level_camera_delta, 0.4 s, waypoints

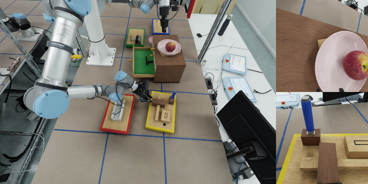R 105 898 563, 68 73 -10, -18 3 -98, 30. L 224 668 1083, 10 90 -43, 15 -44 -89, 35. Camera 1006, 1 82 57, 100 -1 0

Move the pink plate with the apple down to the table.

R500500500500500500499 L520549510499495502501
